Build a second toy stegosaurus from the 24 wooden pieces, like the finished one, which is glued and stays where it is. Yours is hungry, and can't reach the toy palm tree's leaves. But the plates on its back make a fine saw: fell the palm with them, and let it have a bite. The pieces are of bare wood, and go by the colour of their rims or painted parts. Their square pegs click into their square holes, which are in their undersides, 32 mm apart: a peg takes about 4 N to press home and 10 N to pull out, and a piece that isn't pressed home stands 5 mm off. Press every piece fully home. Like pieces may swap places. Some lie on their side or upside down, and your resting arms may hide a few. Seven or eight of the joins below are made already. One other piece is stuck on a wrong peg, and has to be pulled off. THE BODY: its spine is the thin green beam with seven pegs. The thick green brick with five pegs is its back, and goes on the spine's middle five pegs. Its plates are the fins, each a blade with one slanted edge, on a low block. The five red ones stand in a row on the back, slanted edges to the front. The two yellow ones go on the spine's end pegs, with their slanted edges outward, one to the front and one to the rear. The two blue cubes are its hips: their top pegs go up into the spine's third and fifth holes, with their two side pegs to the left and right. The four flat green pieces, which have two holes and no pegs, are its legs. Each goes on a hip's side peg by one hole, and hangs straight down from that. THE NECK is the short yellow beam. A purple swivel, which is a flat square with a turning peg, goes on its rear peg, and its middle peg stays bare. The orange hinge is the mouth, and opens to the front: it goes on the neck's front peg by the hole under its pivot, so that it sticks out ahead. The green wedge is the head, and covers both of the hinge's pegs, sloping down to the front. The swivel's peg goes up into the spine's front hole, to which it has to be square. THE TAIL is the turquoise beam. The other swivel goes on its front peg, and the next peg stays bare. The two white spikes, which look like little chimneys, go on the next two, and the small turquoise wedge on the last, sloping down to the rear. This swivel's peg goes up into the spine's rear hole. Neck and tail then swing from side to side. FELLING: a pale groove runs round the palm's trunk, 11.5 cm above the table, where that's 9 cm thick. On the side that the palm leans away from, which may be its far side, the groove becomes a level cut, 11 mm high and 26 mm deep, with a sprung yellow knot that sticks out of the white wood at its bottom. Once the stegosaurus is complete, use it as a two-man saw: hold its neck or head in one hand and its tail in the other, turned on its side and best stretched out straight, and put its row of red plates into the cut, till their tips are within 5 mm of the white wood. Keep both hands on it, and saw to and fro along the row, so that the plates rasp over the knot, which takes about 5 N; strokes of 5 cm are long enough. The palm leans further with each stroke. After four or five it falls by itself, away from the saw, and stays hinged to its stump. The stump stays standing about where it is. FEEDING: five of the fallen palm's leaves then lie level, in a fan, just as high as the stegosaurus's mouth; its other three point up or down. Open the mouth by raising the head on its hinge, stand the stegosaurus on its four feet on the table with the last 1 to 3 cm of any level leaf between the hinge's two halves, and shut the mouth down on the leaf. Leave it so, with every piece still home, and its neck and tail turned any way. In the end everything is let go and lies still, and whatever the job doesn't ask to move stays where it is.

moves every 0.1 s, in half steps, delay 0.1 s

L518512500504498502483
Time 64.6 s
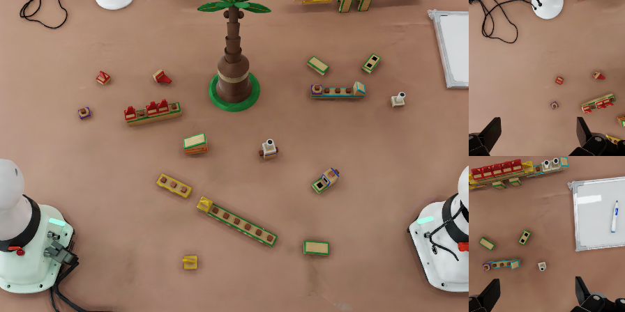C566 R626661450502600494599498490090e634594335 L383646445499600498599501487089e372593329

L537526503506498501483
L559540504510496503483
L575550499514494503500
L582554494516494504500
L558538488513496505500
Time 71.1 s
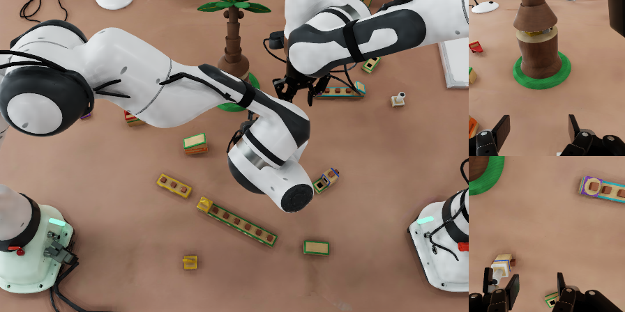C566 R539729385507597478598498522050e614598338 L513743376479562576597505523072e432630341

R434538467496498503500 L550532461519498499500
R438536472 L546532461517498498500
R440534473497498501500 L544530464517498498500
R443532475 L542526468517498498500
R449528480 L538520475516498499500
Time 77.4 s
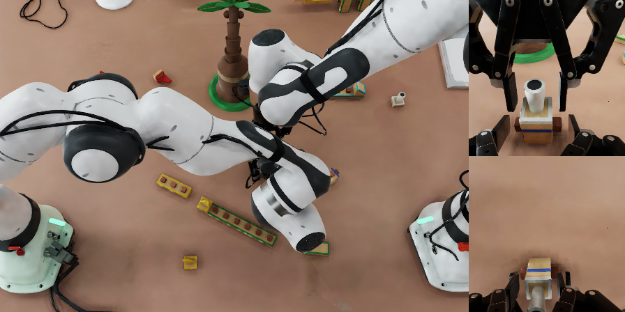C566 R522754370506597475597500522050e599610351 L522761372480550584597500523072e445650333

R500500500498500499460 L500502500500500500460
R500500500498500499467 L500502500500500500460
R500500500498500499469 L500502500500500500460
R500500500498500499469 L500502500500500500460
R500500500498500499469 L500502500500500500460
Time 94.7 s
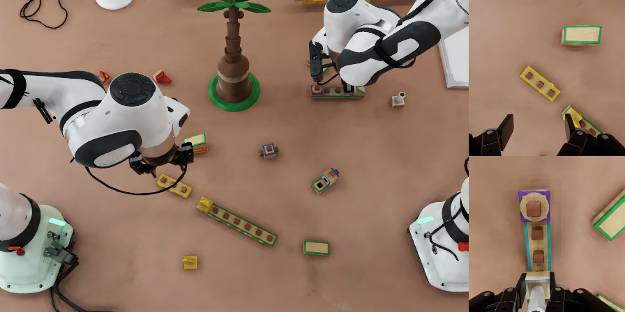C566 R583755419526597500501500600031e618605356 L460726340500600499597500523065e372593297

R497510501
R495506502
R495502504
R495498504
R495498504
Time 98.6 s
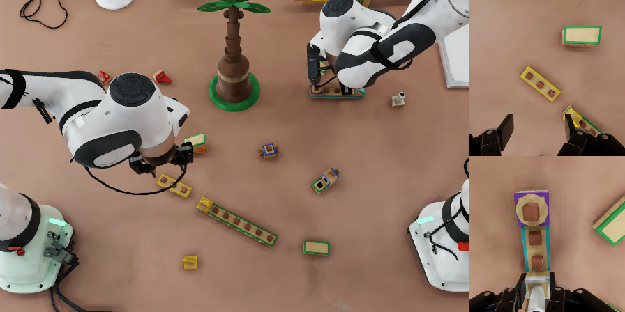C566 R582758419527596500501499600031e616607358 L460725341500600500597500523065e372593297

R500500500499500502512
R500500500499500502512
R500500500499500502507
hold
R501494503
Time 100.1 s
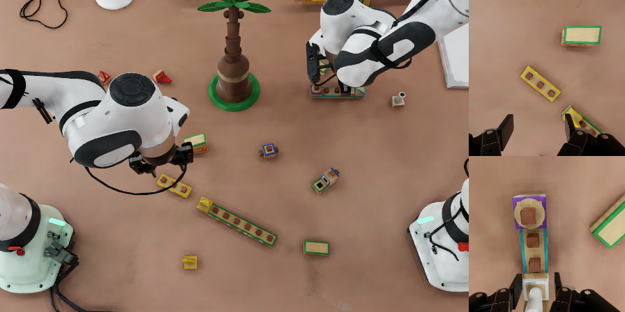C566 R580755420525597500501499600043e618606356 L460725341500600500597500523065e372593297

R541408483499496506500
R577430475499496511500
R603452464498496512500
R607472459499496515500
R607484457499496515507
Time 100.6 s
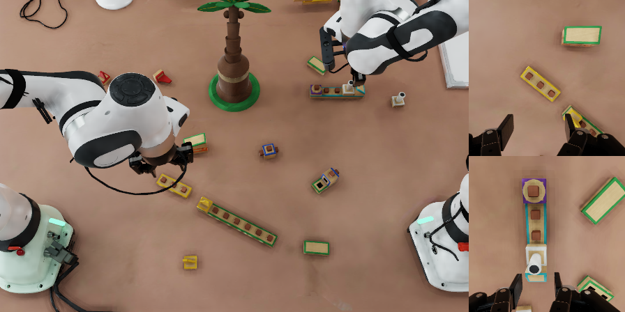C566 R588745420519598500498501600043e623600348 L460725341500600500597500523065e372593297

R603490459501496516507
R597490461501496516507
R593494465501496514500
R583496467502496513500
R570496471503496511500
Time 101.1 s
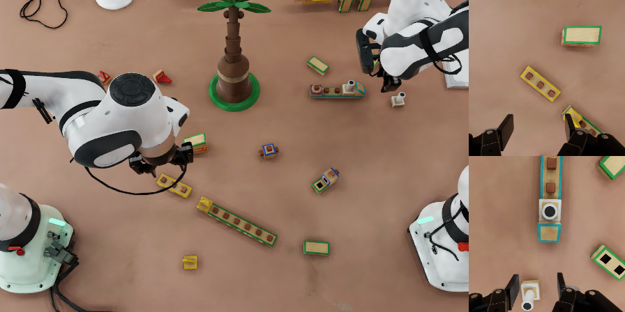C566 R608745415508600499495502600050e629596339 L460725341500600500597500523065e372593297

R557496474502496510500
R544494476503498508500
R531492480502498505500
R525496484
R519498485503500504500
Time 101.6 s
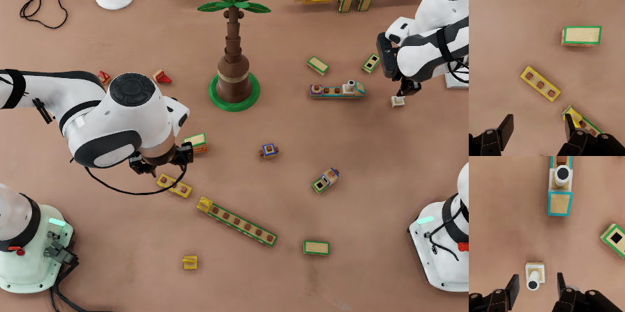C566 R617747413503600499492501600050e632595337 L460725341500600500597500523065e372593297

R517500484
R519502485502500505500
R519504485
R518504487500500504500
R515502490
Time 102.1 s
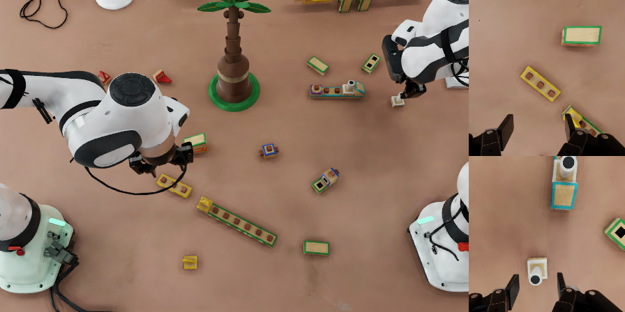C566 R619748412501600500492500600050e632595337 L460725341500600500597500523065e372593297

R507500490
R505500491
R502500492
R502500492
R502500492
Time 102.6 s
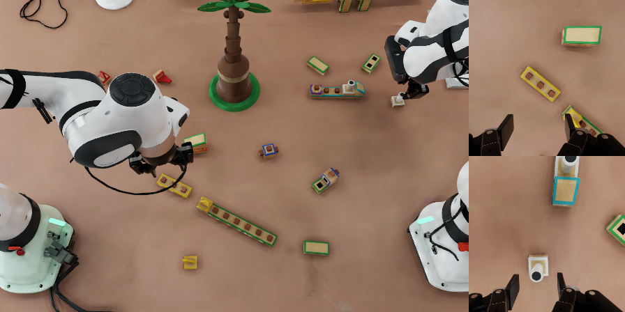C566 R620748412501600500491500600050e632595337 L460725341500600500597500523065e372593297

R502498492
R501498494
R500496496
R498494499
R498494499
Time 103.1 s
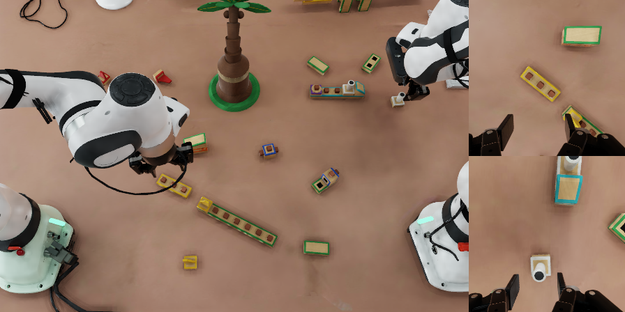C566 R621749411500600499492501600050e633595337 L460725341500600500597500523065e372593297

R498494499
R498496499
R496496498
R496498498
hold
hold
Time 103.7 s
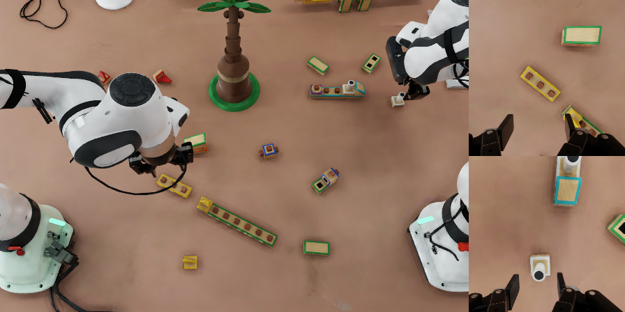C566 R620748411500600500492500600050e632594336 L460725341500600500597500523065e372593297

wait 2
R503514499
R502526501500498500500
R502542501
R500556504
R499560506
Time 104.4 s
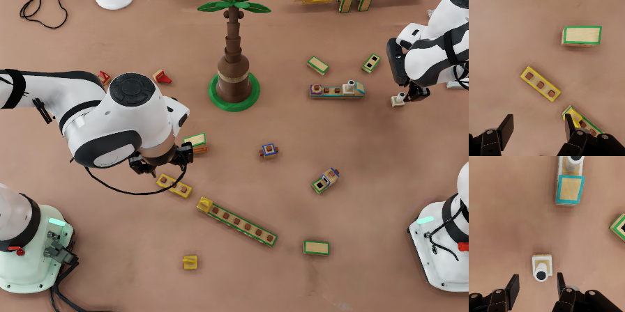C566 R621749410500600501492499600050e633595337 L460725341500600500597500523065e372593297

R498564508
R497560510
R496556512
R495544513
R494542515
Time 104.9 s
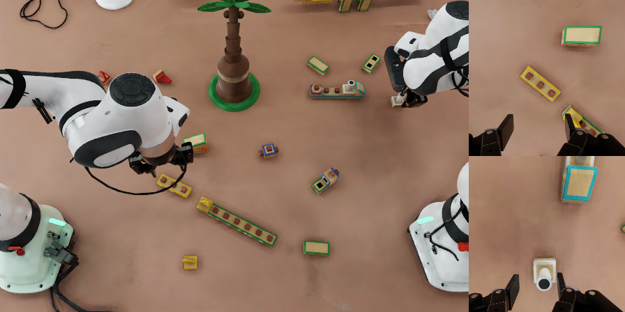C566 R621755409500600500491500600050e633597342 L460725341500600500597500523065e372593297

R493540517
R495542518
R495540518
R495540518
R493536517
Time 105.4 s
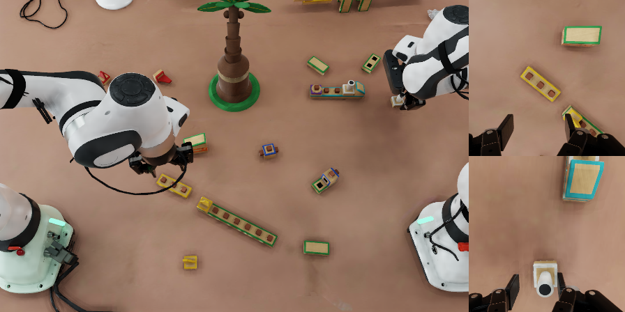C566 R621758409500600500491500600050e633598346 L460725341500600500597500523065e372593297

R493532517
R493528517
R493526517
R493524517
R495524513
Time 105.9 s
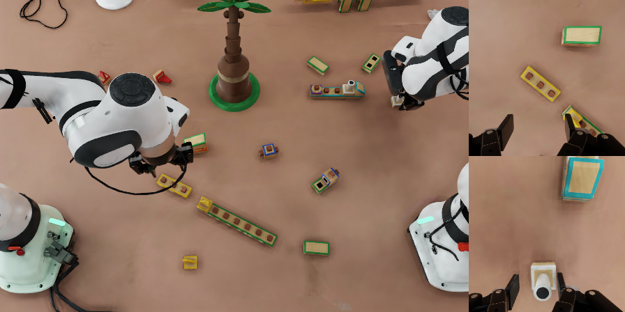C566 R621759410500600501491499600050e633599348 L460725341500600500597500523065e372593297

R497522505
R499516502
R501508498
hold
R501492498
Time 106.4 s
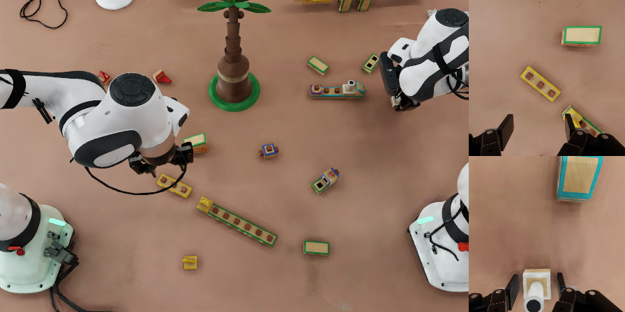C566 R620763411500600500491500600050e633601352 L460725341500600500597500523065e372593297

R501490498
R501492498
R501492498
R502492496
R502492496
R502492496
R502492496
R502492496
R503494495500500500460
R502496492500500500460
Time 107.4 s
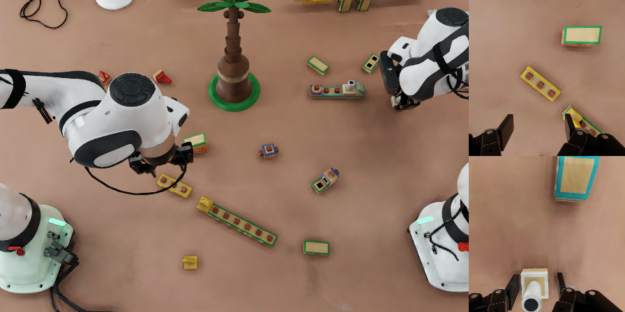C566 R620763412500600501491499600050e633601352 L460725341500600500597500523065e372593297

R502498492498500499460
R501500494498500499468
R502500496498500499469
R501500498497500501469
R500500500499500502469
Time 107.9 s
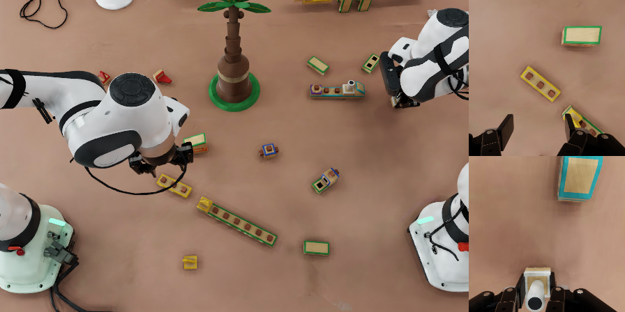C566 R621762411500600500491500600031e633601351 L460725341500600500597500523065e372593297

hold
hold
hold
hold
hold
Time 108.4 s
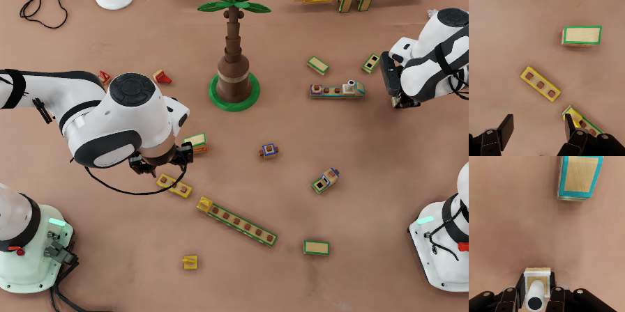C566 R621762411500600500491500600031e633601351 L460725341500600500597500523065e372593297

hold
hold
hold
R499488502
R500476500
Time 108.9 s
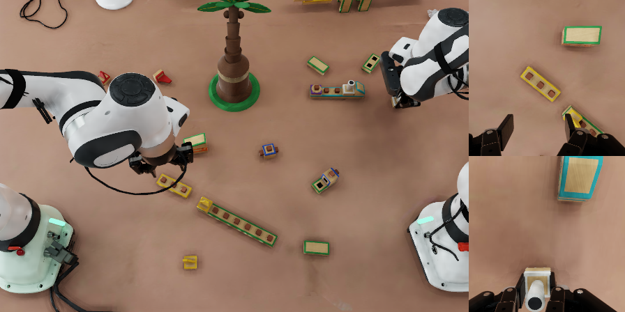C566 R621762411499600500491500600031e633600350 L460725341500600500597500523065e372593297

R493452517
R485432533501502498490
R471436555
R459448573501504498490
R452466583
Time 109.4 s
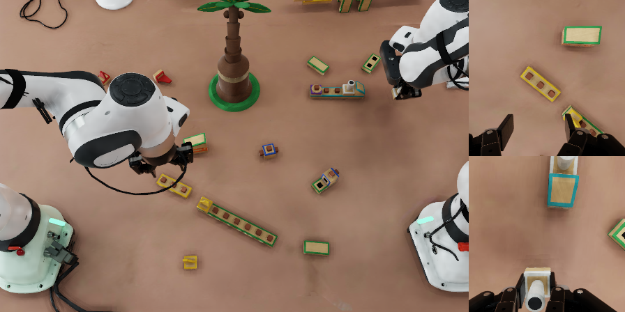C566 R618753415500600500491500600031e633598345 L460725341500600500597500523065e372593297

R441484586500508500490
R432496586497508501490
R425508587497508501490
R415518584497508501490
R410524581497508501490
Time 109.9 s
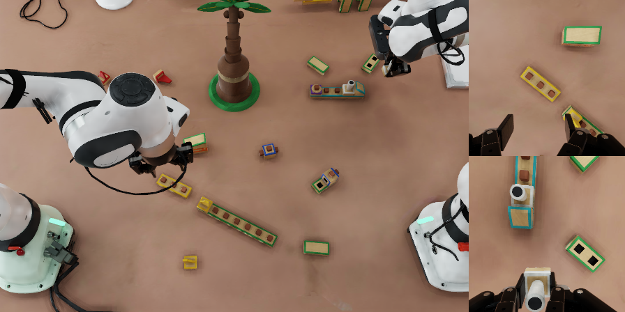C566 R609745428500600502492498600031e631598346 L460725341500600500597500523065e372593297

R410528577496508500490
R406530563496508500490
R400530551496508498490
R399530542496508498490
R402530514497508496490
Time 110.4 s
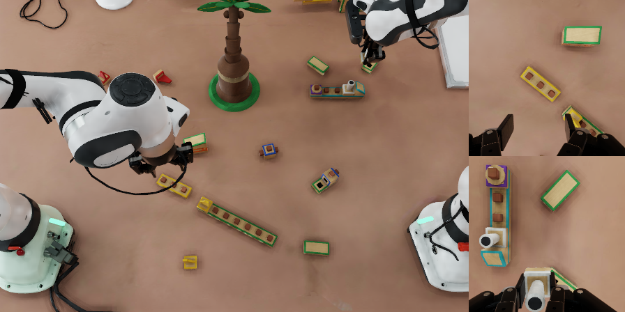C566 R593744437498600501495499600031e627602353 L460725341500600500597500523065e372593297

R407532492499508497490
R416534474500508496490
R435534452500506496490
R454536442500506496490
R472536438500506496490
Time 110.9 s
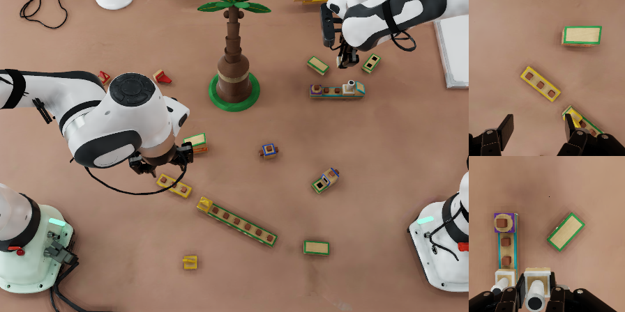C566 R577744432498600499498501600031e622603354 L460725341500600500597500523065e372593297

R483530446505506496490
R491528457506506497490
R498526465506504497490
R502526471506504497490
R502524479506502497490
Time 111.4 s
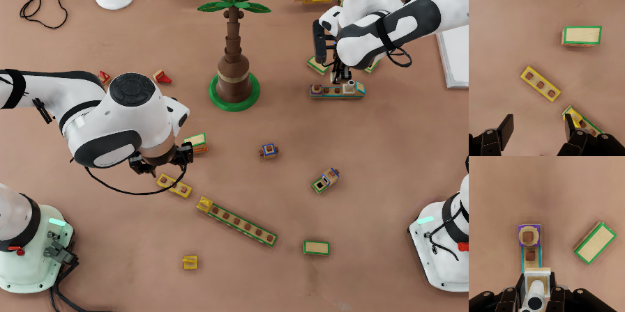C566 R573749422499600497500503600031e621603352 L460725341500600500597500523065e372593297

R499522484506502497490
R499520486506502497490
R498518490506502497490
R498520495507502499490
R498524499507502499490
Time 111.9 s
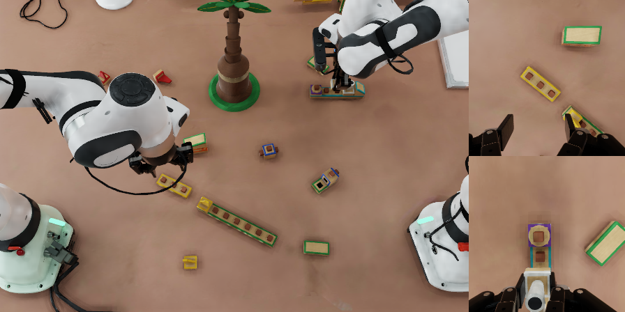C566 R573751419499600497500503600031e620602352 L460725341500600500597500523065e372593297

R499524502505502498490
R500522504505502498490
R499520506505502498490
R499518506505502498490
R499518506505502498490
R499518506505502498490
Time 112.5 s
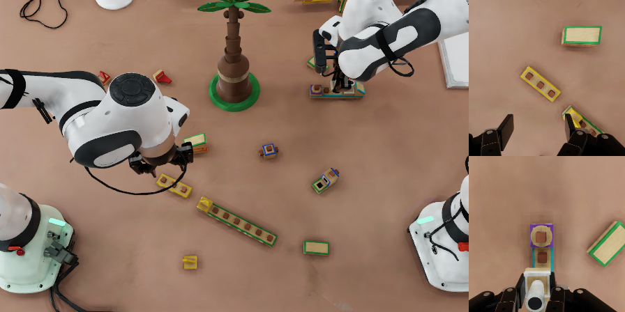C566 R573752418499600498500502600031e620603352 L460725341500600500597500523065e372593297

R499518506
R498516504
R496514503
R496510503
R498506504
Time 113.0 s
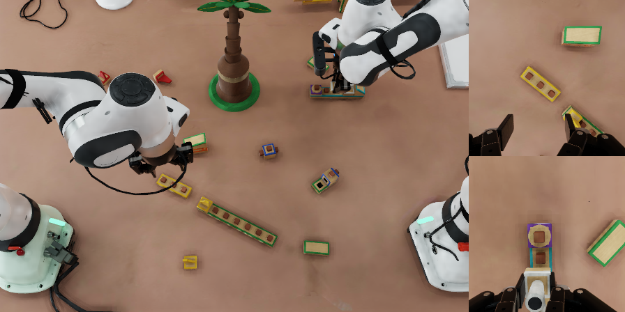C566 R573754418499600500501500600031e620603353 L460725341500600500597500523065e372593297

R497502505
R497498505
R496498507
R497498505
hold
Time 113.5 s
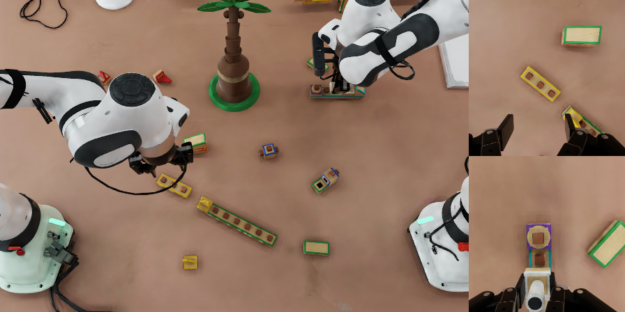C566 R573754419499600501501499600031e619603353 L460725341500600500597500523065e372593297

hold
hold
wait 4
R505500498
R510500498
R513502500
